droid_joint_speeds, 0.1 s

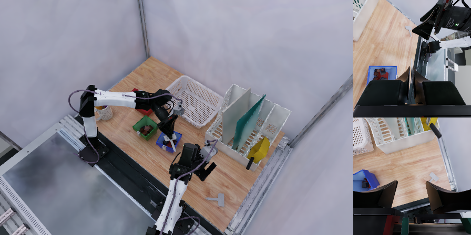R joints 20 46 48 -47 27 24, 231 -290 197, 74 -22 -64, -27 -96 2, 83. L joints -42 101 86 -26 47 -5, 246 -86 227, -11 -89 -45, -81 -18 56, 4. Camera -169 -454 1235, 43 35 -84, 63 -78 0

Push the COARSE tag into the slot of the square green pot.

[-0.85, 0.24, 0.04, -0.07, -0.37, -0.06, 0.00, -0.20, 0.14, 0.58, -0.80, -0.61, 0.40, 1.00]
